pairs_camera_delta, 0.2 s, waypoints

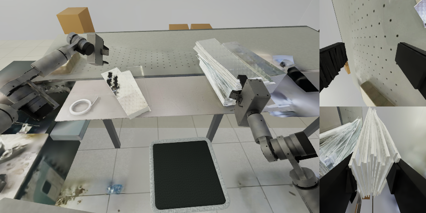R 314 -94 591, 13 -70 70, -3 -71 -71, 32. L -323 -303 908, 9 -10 99, -6 99 11, 72. Base. Head 8 46. Camera 550, -2 -70 -72

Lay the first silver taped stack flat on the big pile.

R: position x=+12 y=-3 z=-1 rotation rx=-0.1 ry=+0.4 rz=+0.3 grip=-32 | L: position x=+0 y=+1 z=+3 rotation rx=-0.1 ry=+0.1 rz=-0.1 | base forward=+0 left=+0 turn_left=+0.0 | head pan=+0.0 tilt=-0.1
